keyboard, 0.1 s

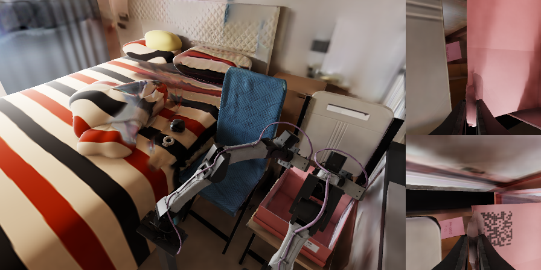R 622 724 599, 81 55 22, -41 79 -45, 8. L 454 717 747, 74 59 32, -42 78 -46, 8. Camera 911, 0 60 80, 100 0 0

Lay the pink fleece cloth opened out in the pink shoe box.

R> f5 x8 L> r1 s1 x8
